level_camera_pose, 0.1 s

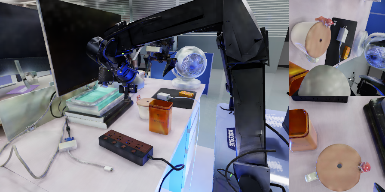R 50 166 756, -34 76 -55, -86 -1 52, 86. L -38 161 578, 18 54 82, 2 -84 55, 40. Camera 377, 0 35 94, 100 0 0
R513542439466576445414499552086 L490540394518554582502416555040

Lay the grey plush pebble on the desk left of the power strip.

R517550441481593470415500552087 L487544384491562578481422560020
